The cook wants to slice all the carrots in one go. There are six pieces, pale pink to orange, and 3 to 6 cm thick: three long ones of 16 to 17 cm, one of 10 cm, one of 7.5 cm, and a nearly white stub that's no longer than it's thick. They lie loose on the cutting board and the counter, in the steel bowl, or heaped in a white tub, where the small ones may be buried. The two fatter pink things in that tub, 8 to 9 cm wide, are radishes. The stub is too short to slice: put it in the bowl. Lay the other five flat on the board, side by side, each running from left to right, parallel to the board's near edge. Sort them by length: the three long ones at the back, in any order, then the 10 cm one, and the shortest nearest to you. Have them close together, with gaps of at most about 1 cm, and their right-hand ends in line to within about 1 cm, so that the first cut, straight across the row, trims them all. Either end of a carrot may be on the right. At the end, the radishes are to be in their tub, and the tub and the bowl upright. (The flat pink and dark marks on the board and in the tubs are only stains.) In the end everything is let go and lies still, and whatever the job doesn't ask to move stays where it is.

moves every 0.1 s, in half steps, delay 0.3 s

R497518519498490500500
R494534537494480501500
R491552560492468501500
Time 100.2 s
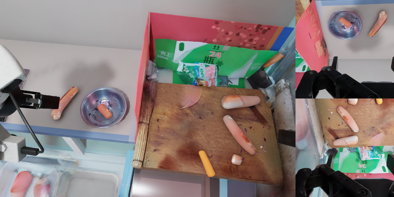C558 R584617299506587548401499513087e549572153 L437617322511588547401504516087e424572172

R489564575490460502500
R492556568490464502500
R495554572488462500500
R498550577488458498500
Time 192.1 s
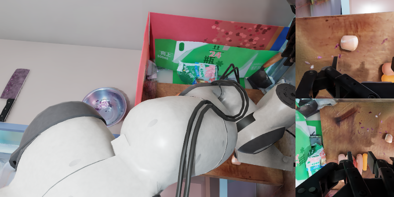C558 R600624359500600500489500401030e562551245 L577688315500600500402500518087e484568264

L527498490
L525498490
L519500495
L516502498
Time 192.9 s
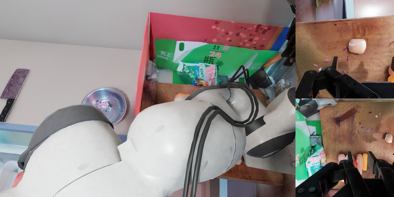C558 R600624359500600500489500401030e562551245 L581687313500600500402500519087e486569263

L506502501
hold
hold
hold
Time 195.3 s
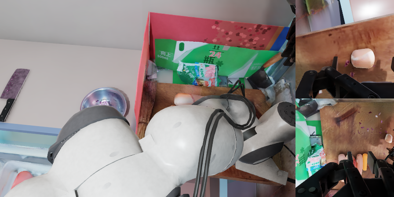C558 R600624359500600500489500401030e562551245 L581703312498600499406498533087e490577268

L505514505501504496500
L507510505501504496500
L507506505501504494500
L507506505501504494500
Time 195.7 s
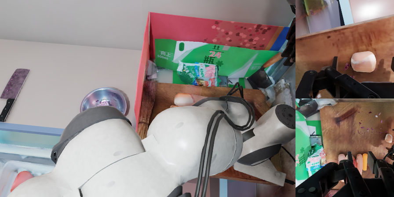C558 R600624359500600500489500401030e562551245 L581706312498600499406498534087e491578268

L507506505501504496500
L503506504
L500504502
hold
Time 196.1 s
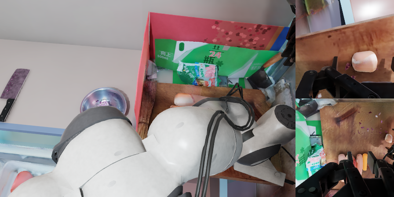C558 R600624359500600500489500401030e562551245 L582706312499600500406499534087e491579268

hold
hold
hold
hold
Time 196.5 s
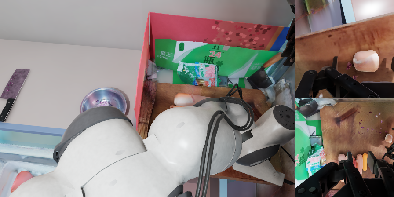C558 R600624359500600500489500401030e562551245 L582707312500600500406500535087e491579269

L498498498500500500460
L498498498500500500460
L499498496500500500460
L499498496500500500460
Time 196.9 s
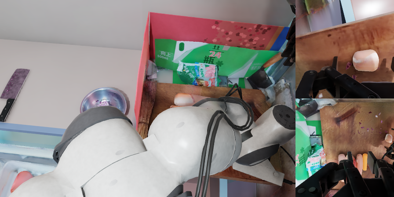C558 R600624359500600500489500401030e562551245 L582707313500600500407500535085e491579269

L499498496500500500460
L500498498500500500460
L500498498500500500460
L500498498500500500461
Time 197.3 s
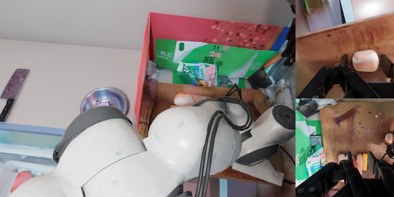C558 R600624359500600500489500401030e562551245 L582707313500600500406500535056e491579269

L500498498500500500461
L500498498500500500461
hold
hold
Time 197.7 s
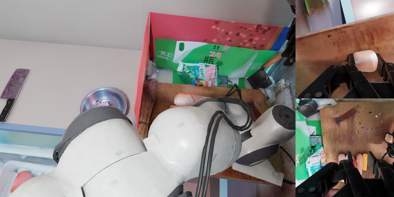C558 R600624359500600500489500401030e562551245 L582707312500600500406500535038e491579269

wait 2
L488476504
L479454505
L453442509
L429438513
L411444514
L401452514
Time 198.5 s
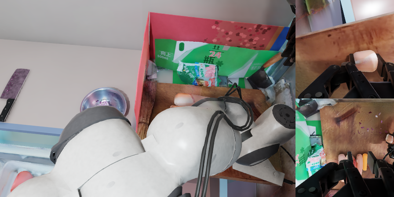C558 R600624359500600500489500401030e562551245 L582706312500600500406500535038e491578268

L397458512
L399460512
L426470506
L430466507
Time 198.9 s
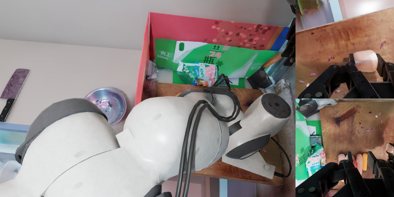C558 R600624359500600500489500401030e562551245 L570697315500600500406500535038e483569266

L429460509
L421454512
L439462512
L428446517
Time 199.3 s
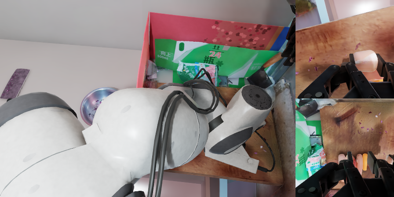C558 R600624359500600500489500401030e562551245 L559692317499600500406500535038e475562264

L414428522
L403406529
L395388531
L400376532
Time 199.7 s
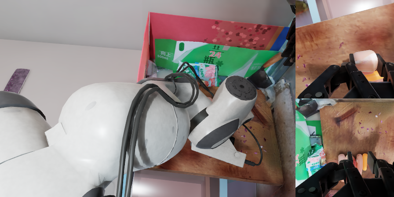C558 R600624359500600500489500401030e562551245 L549686320500600500406500535038e468557261

L405370529
L414370530
L418372531
L414380536
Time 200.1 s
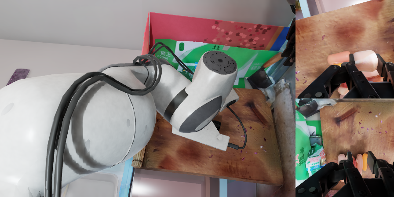C558 R600624359500600500489500401030e562551245 L537673326501600500406501535038e459551255

L413384542
L405394551
L400402558
L403424556
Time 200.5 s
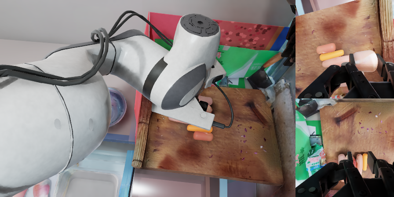C558 R600624359500600500489500401030e562551245 L524655331501600501406501535038e448547247

L411444552
L417458550
L445472535
L443480535
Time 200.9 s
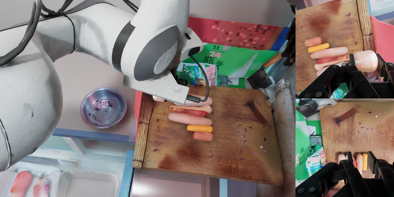C558 R600624359500600500489500401030e562551245 L507639340502600501406501535038e441545242

L435484539
L420484545
L435486539
L433494539
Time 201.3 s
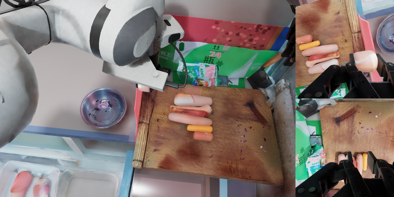C558 R600624359500600500489500401030e562551245 L498636345502600501406502535038e439545241

L431502539
L420510545
L437508538497500507490
L439526538499500506490
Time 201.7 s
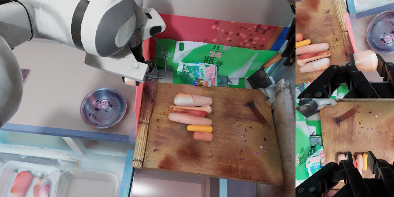C558 R600624359500600500489500401030e562551245 L488636350503600501406502535038e438545242

L439542540499500506490
L434556545
L447546539
L451554538
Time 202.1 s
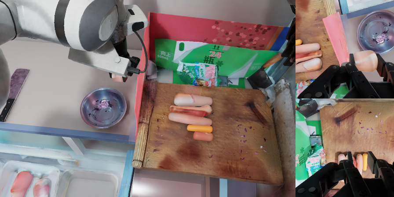C558 R600624359500600500489500401030e562551245 L479637353503600500406503535038e437545243

L457564535
L455576535
L464562530
L468568527
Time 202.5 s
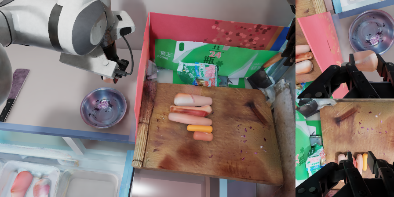C558 R600624359500600500489500401030e562551245 L471645357502600500406502535038e438546246

L472574527
L472586527
L477568524
L479572522
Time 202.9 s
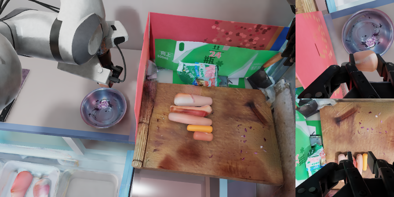C558 R600624359500600500489500401030e562551245 L466653359501600500406501535038e439546250

L479578523
L477590522
L481572521
L481576521
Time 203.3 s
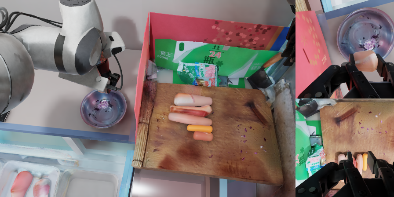C558 R600624359500600500489500401030e562551245 L463664361501600500406501535038e440548254

L481580523
L479586522
L481572519
L483566519
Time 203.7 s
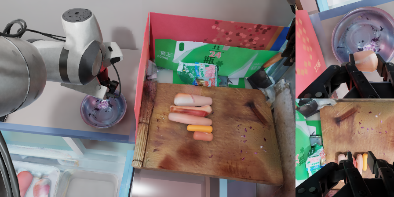C558 R600624359500600500489500401030e562551245 L460676362501600500406501535038e443550261

L487558518
L489552518
L491548518
L492542515
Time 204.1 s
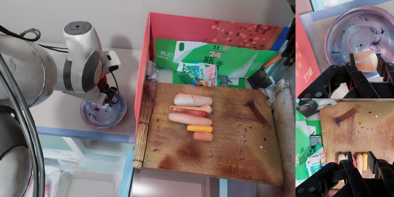C558 R600624359500600500489500401030e562551245 L457686363501600500406500535038e445552267

L494536515
L496532515
L498530514
L498530514
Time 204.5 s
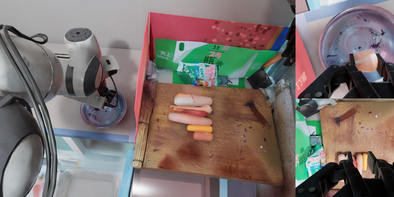C558 R600624359500600500489500401030e562551245 L456692363500600500406500535038e446554270

L498530514
L500526514
L502520514
L504516514
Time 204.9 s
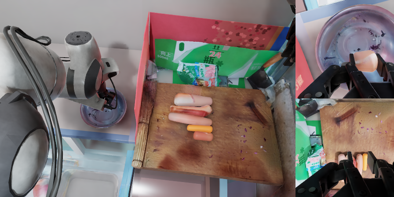C558 R600624359500600500489500401030e562551245 L455694364500600501406500535038e446555272

L504512514
L504510514
L502510514
L502508514
